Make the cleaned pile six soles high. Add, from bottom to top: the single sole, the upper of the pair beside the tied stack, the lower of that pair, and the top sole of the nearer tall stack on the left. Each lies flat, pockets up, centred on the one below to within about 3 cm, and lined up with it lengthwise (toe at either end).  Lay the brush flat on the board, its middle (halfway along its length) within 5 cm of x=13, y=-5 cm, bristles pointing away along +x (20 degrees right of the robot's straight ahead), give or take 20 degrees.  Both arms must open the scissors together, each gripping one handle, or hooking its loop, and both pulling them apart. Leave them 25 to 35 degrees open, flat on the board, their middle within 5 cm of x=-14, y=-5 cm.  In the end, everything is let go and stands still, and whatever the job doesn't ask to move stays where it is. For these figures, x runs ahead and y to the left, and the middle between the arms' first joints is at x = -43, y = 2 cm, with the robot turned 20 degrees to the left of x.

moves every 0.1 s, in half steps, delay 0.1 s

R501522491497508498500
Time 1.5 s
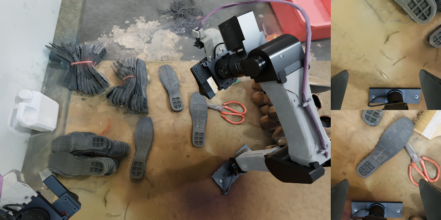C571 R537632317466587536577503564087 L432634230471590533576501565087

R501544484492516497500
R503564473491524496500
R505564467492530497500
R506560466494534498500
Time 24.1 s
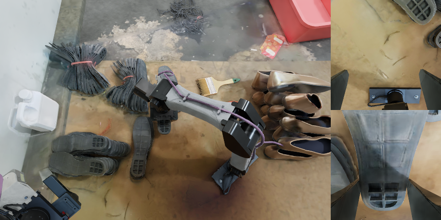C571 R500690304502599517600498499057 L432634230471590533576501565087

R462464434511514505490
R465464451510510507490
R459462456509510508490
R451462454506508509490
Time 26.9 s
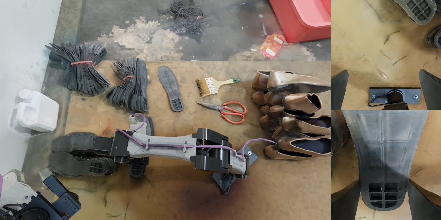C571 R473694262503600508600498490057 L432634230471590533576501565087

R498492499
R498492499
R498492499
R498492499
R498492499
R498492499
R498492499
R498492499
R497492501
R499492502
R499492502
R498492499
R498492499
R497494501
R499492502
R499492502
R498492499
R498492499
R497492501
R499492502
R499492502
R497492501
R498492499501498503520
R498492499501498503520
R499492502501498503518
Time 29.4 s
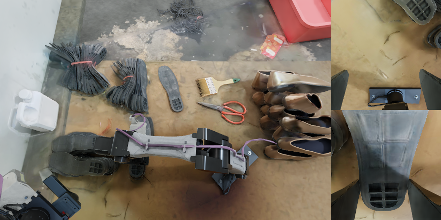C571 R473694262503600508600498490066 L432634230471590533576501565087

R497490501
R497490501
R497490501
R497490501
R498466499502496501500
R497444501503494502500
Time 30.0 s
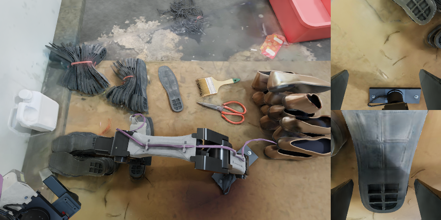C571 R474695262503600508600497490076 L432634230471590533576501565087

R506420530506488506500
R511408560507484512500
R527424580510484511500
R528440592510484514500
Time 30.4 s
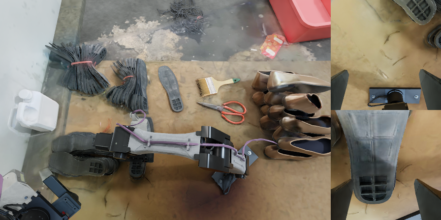C571 R477689266506600508600494494076 L432634230471590533576501565087

R536462588511484509500
R531480559509486504500
R534488558508486503500
R536486565509486504500
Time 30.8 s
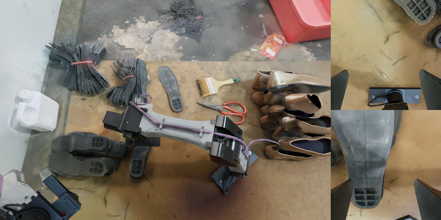C571 R482685278503599510600498498076 L432634230471590533576501565087

R544482579508486505500
R531478561508488505500
R533480560509486504500
R536484565509486504500
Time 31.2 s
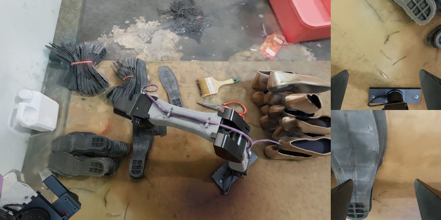C571 R488686288501599511600498501076 L432634230471590533576501565087

R543486576509484504500
R534482561508488503500
R535482559508486503500
R536484565509486504500
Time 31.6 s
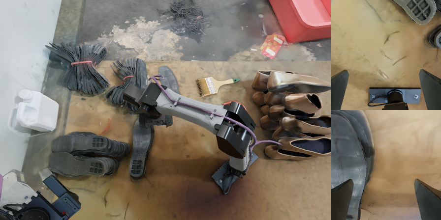C571 R493687298501599512600499505076 L432634230471590533576501565087

R543484576509486504500
R534482558508488503500
R533482555508486503500
R536484562509486504500
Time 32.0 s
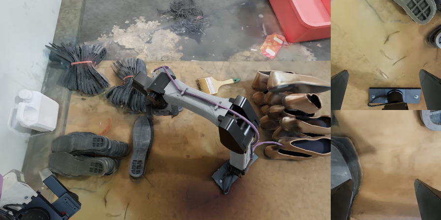C571 R499688308499599513600499508076 L432634230471590533576501565087

R542486575511486502500
R535484556506488502500
R531488554506486502500
R528492559508486503500
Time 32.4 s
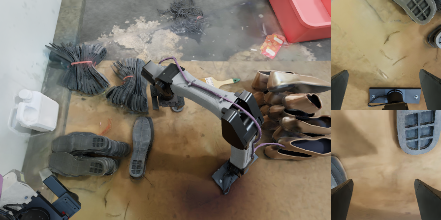C571 R505689317498599515599500512076 L432634230471590533576501565087

R528494564508486503500
R521496545504490501500
R514502538504490501500
R507506536503490502500
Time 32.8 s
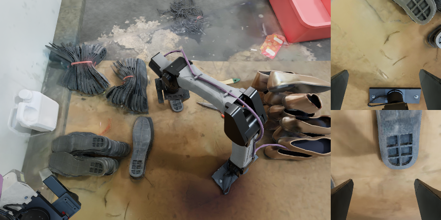C571 R510689325497598518599500515076 L432634230471590533576501565087

R511508538502492501500
R509508530500492500500
R504508527502492501500
R498504525502494504500
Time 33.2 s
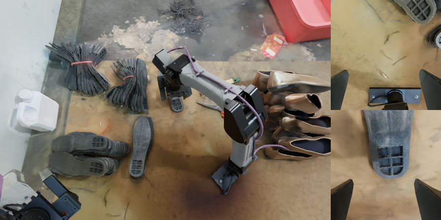C571 R512690329497598518598500518076 L432634230471590533576501565087

R502506523
R505508522
R505510522500496500500
R502510518
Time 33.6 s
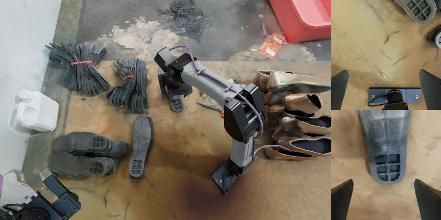C571 R513691331496598520598500519076 L432634230471590533576501565087

R498506513
R497502512
R498500511
R497500512
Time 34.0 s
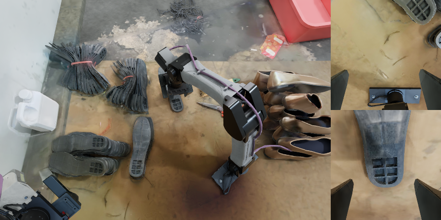C571 R514692332496598519598500520076 L432634230471590533576501565087

R496502509
R495500511
R496502509
R496502509
R496502509
R496502509
R496500509
R496500509
R496494509
R493492510
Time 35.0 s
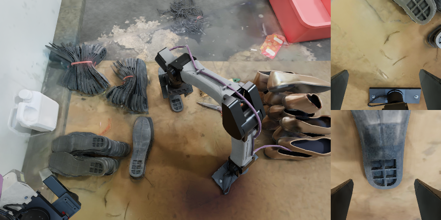C571 R514693332497598519598499520076 L432634230471590533576501565087

R493492510
R493492510
R493492510
R493492510
R495492508
R495494504
R497496501
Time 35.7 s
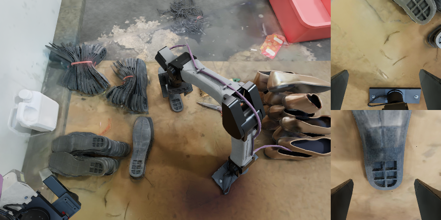C571 R514693333496598519598500520076 L432634230471590533576501565087

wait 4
R497510501500496500500
R497524501
R499536497500494500500
R507544490497494498500
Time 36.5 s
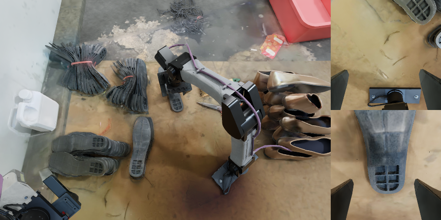C571 R512693335493597522598502521076 L432634230471590533576501565087

R514550478492492495500
R514546478492494495500
R516536479492496495500
R515534481492496495500
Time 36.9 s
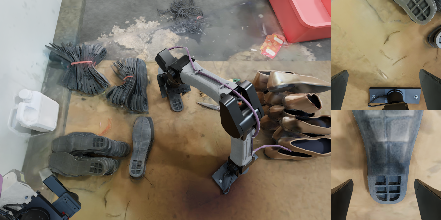C571 R512697336492597522597502524076 L432634230471590533576501565087

R514534483494496494500
R515538481493496493500
R516540479493496493500
R515536481492498495500
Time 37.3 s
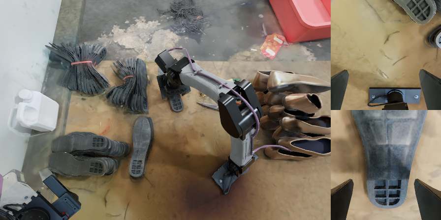C571 R512699336492597522597502526076 L432634230471590533576501565087

R516528479492498495500
R513524480493500496500
R515522481493500496500
R515520481493500496500
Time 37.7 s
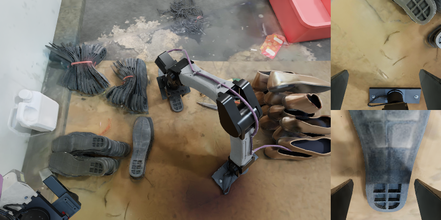C571 R512701336492597522596502527076 L432634230471590533576501565087

R515518481494500494500
R515518481494500494500
R514518483493500496500
R514518483493500496500
R512518482493500496500
R514518483494500494500
R514518483494500494500
R514518483493500496500
R514518483493500496500
R512518482493500496500
R514518483494500494500
R514518483494500494500
R514518483493500496500
R512518482493500496500
R512518482493500496500
R514518483494500494500
R514518483494500494500
R514518483493500496500
R512518482493500496500
R512518482493500496500
R514518483493500496500
R517522478494500494500
R519526474494500494500
R521530471494500494500
R520526470495500497500
R516518475
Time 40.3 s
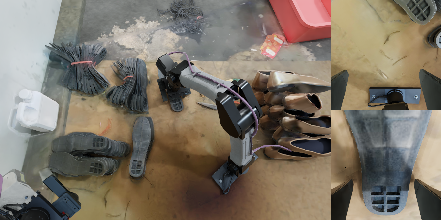C571 R513703334493598521596501527076 L432634230471590533576501565087

R515512477
R515512477495500497500
R515512477495500497500
R514512478495500497500
R514512478495500497500
R514512478496500495500
R514512478496500495500
R514512478495500497500
R515512477495500497500
R515512477495500497500
R515512477495500497500
R515512477495500497460
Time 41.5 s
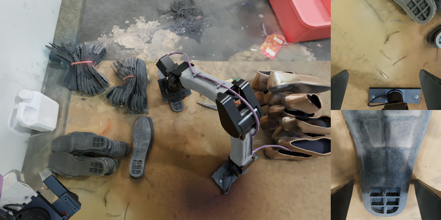C571 R513704334492597521596502527076 L432634230471590533576501565087

R514512478495500497460
R511510476494500498460
R511510476495500497460
R511510476495500497460
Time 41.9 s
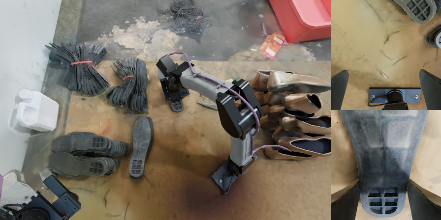C571 R513704334493597522596501527057 L432634230471590533576501565087

R511512476495500497460
R511486476495506497490
R511462476497510498490
R496430452500520500490
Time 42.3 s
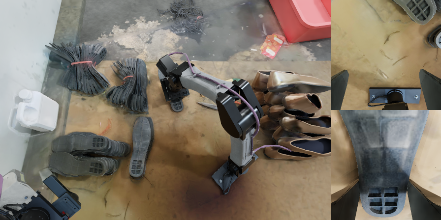C571 R514704334494598521596501526057 L432634230471590533576501565087

R476398434507530504490
R456400428514532507490
R448418430518530509490
R458444429516530505490
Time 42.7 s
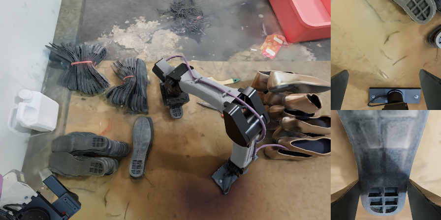C571 R511694322497598519598500518057 L432634230471590533576501565087

R479464448511526502490
R484470444512528500490
R486472434510528499490
R482468419510528499490
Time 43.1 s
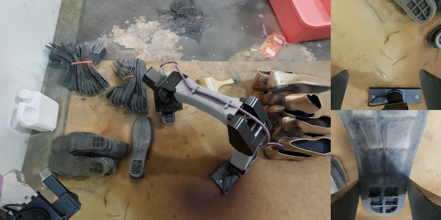C571 R504690313496597523600502508057 L432634230471590533576501565087

R489474437510524499490
R488476442509524501490
R486478438507524500490
R476474427507522500490
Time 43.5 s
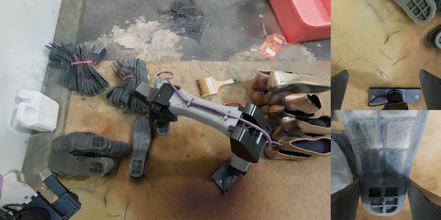C571 R499687302499597524600501500057 L432634230471590533576501565087

R477474447508518503490
R466470454506516506490
R461472450501514506490
R452478438498510503490
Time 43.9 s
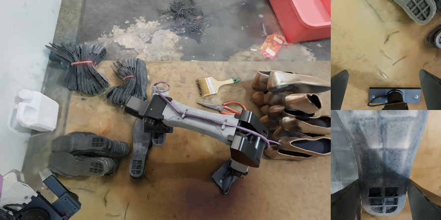C571 R495685291501597523600500495057 L432634230471590533576501565087

R462492449497508501490
R464498445494508501490
R460496440493508500490
R450492427490506501490
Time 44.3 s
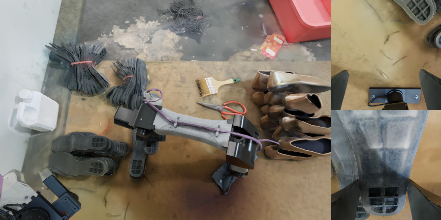C571 R488683283500598520600501494057 L432634230471590533576501565087

R460496440492506502490
R462498441492506502490
R460496438491508499490
R454496432490506501490
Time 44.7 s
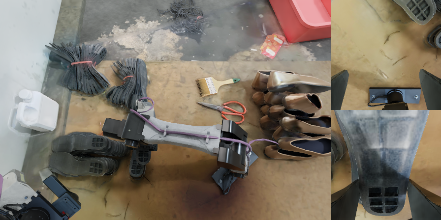C571 R480683274500599516600501493057 L432634230471590533576501565087

R463498440492506502490
R478512454491506499490
R486522467491506499490
R488530471492504497490
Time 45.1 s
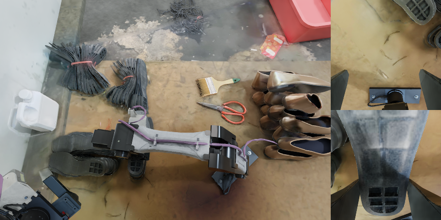C571 R474684266499599511600502493057 L432634230471590533576501565087

R492530473494504498490
R493528474495502497490
R502520479
R509522487498502496490
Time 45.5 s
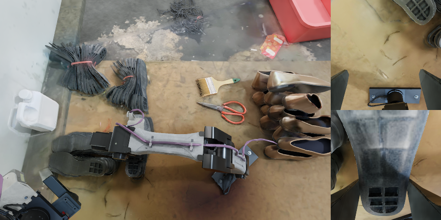C571 R471687263498600507600502492057 L432634230471590533576501565087

R510520492
R516524494
R521524497500502493490
R522520500500502493490
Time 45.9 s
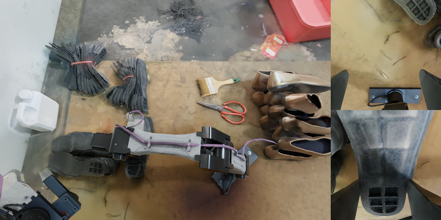C571 R471689263498600506600503492057 L432634230471590533576501565087

R518516498
R518514495
R517512497
R518512495
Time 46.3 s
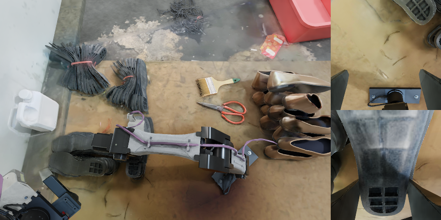C571 R471690263498600506600502492057 L432634230471590533576501565087

R518512495
R517512497
R517512497
R517510497
R517510497
R517510497
R517510497
R517510497
R517510497
R512508496
R507502497
R503498499
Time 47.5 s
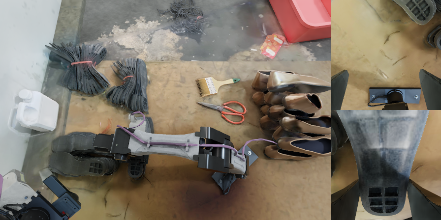C571 R473692263501600506600500492057 L432634230471590533576501565087

hold
hold
hold
hold
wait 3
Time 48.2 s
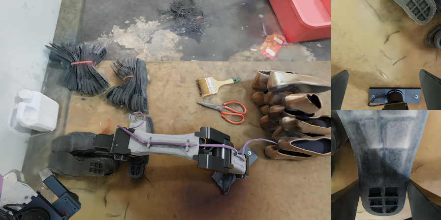C571 R473692263501600506600499491057 L432634230471590533576501565087

hold
hold
R502496501502500501521 L498518513497490493500
R502496501502500501521 L498534525493480488500
R501472503501492503517 L495556540489468481500
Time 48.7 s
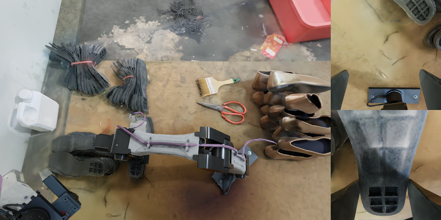C571 R473692262502600506600499491067 L432635231471590532575500566087

R501448503502484504500 L494572549487460477500
R509426515503470507500 L494576549485454476500
R511410531504456512500 L495574547485450476500
R507426529504462512500 L498550532491462485500
